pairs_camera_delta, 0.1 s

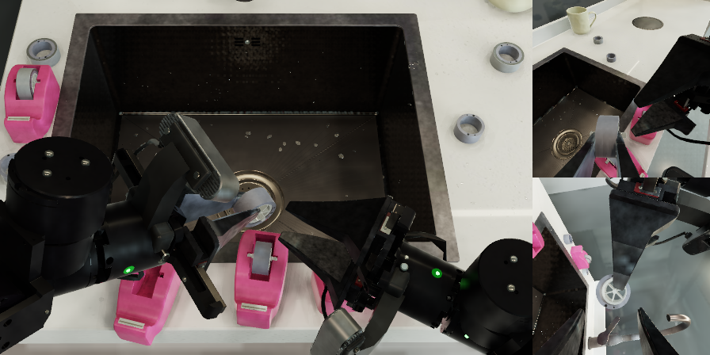R 31 43 579, -89 -42 18, 11 -58 -80, 49. L -25 29 571, 77 -18 61, 52 73 -45, 18. Camera 686, 1 -51 -86

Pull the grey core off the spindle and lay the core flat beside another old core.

R: position x=+0 y=+0 z=+0 grip=+1 | L: position x=+2 y=-3 z=-4 rotation rx=+1.4 ry=+0.9 rz=+0.1 grip=-14
